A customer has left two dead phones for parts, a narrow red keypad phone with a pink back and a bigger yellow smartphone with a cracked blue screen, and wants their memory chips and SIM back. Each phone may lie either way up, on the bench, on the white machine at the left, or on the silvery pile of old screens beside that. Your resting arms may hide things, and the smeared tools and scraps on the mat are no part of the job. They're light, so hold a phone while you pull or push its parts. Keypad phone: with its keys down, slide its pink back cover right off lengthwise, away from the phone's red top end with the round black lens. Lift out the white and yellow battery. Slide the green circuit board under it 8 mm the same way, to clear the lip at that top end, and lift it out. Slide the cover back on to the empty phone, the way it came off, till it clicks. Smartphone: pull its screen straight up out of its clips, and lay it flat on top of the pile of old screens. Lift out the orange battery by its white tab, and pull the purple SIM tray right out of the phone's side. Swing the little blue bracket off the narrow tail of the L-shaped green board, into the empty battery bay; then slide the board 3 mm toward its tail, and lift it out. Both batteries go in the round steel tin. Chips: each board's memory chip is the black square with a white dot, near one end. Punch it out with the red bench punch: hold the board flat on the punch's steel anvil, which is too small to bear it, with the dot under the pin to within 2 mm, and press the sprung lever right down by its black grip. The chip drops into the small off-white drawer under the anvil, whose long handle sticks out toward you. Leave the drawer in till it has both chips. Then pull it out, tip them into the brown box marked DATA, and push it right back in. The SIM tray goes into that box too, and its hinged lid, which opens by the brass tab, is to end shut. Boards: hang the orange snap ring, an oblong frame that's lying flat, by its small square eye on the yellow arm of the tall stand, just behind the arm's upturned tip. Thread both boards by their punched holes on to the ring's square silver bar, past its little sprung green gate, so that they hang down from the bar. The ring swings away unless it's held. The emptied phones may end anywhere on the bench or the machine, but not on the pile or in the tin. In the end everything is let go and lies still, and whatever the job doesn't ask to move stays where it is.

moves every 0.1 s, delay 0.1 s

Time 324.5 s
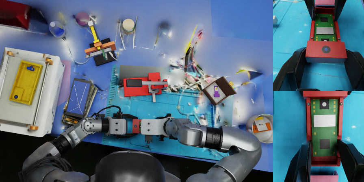C583 R514715246465594502505499600033e567654233 L500716246590543498496503400050e429670219

R509500499
R510501499
R509501499499501497490
R509501500499501497490 L498501500
R509500500499501496490 L498501500
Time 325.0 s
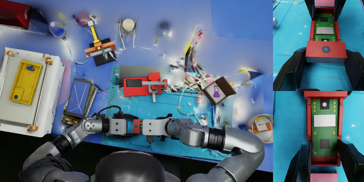C583 R515714246464593502504499600033e568653232 L500715246590543498496503400050e429670219

R508499500499501496490 L498501500
R508497500499501496490 L498501500
R508497500499501497490 L498502500
R508496500499501497490 L497503500
R507496500499501497490 L497503500
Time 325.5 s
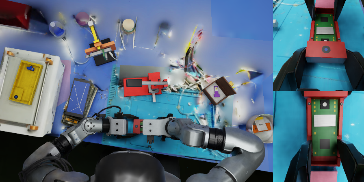C583 R515713246464593502504499600033e568652233 L501714246591542498496503400050e429670219

R507495500499502497490 L496504500
R506495500 L496504500
R505495501 L495505500
R501494501 L498502500
R502494501
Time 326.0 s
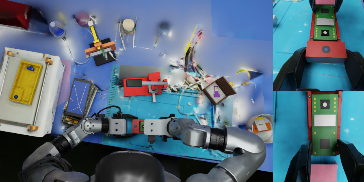C583 R517712245468595501506500600033e568651233 L500716246590544498497502400050e429670219

R500493501
R499493501
R499494501
R499495500
R500497500
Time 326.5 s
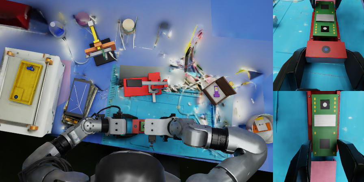C583 R517711245468595501506500600033e568651233 L500716246590544498497502400050e429670219

R500498500
R499498501
R499498501
R499498501
R499498501
R499498501
R499498501
R499498501
R499498501
R499498501
R499498500
hold
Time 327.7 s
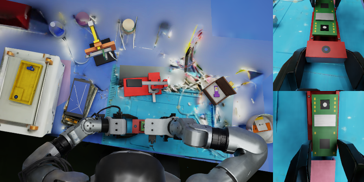C583 R517710246468595502506500600033e568650233 L500716246590544498497502400050e429670219

hold
hold
hold
R502497505 L500500500500500499518
R503495511 L500500500500500499518
R504494515 L500499500500500499514
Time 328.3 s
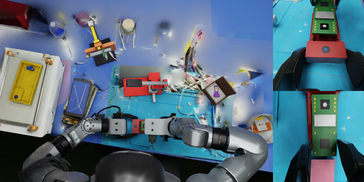C583 R518709247468595501505500600033e569649233 L500716246590543498497502400065e429670218

R504494516500501501490
R505493517
R503494515
R504496515
R507498516500500501490
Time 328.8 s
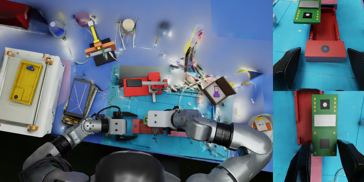C583 R519707252467594500506502600033e569646234 L500716246590543498497502400067e429670218

R509498518
R510499518
R509499517
R510499518500500500490
R510498518
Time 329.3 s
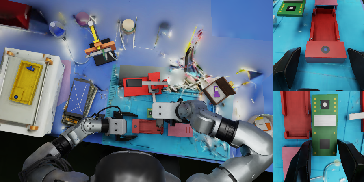C583 R523706258466594499506503600033e570643234 L500716246590543498496502400067e429670218

R509498515
R510499514500500500490 L499497501
R512499514500499500490 L498494501
R514498516500499500490 L497492501
R515498515500498500490 L498492500
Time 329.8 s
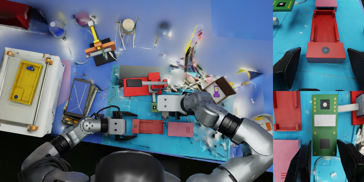C583 R526705262465594497505505600033e570642234 L499714246590543498496503400067e429669218

R515498515 L498492500
R515498515500498500490 L498492500
R515498516499499500490 L497492500
R513498514 L498494500
R509499514501498500490 L499491502
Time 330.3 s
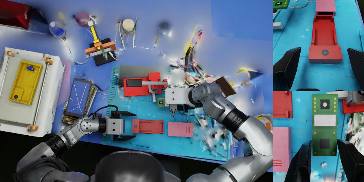C583 R533705267464593494503507600033e570641235 L498710246590543498496503400067e426667218

R505500515503496501490 L500488504499498500500
R504500517504496501490 L500485505
R504500518505496501490 L501484505499498499500
R503500518505496500490 L501483506
R503500518504496500490 L501483506499498499500
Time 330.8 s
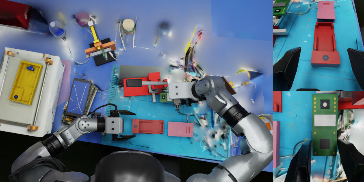C583 R534705273463593495497504600033e569642236 L498704247591542498497501400067e424664219

R504500518504496500490 L501483506500497499500
R504499514503498500490 L501488505
R504499509 L501488506
R502498505 L501488506499498501500
R501498504 L501485508500497501500
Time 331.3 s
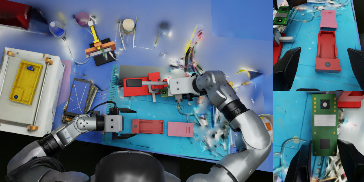C583 R534706276462593496494501600033e567643238 L499698249591541500500501400067e423661220

R501498504 L501484507499497501500
R501498504 L501484508500497500500
R501498504 L501484508
R501499504 L502484508500497500500
R501498504 L501488507
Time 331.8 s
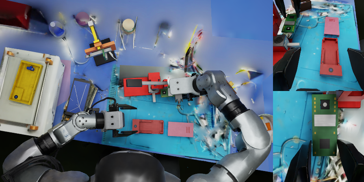C583 R534706276462592496494501600033e567643238 L500692251591541503503500400067e422658221

R501498504 L501488507500497501500
R501498504 L501488509500496502500
R502498504 L501485510500496502500
R502498504 L501485510500496502500
R502498504 L501486510500496502500
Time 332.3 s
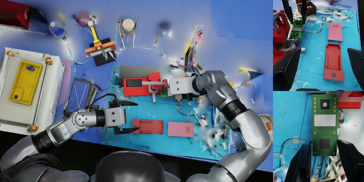C583 R534706276462592496493501600033e567643238 L501685255590542506507500400067e421656224

R502498504 L501486510501495502500
R502498504 L501486510501495502500
R501499503 L500489508500496502500
R501499502 L500490510500496503460
L499490512500495503460
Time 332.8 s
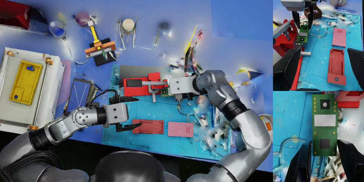C583 R535706277462593497493501600033e567643238 L502680257589544511512501401060e422653227

L499488514500494504460
L500488514500493504465
L500488514500493504478
L500489514500493504494
L500491512500494504500
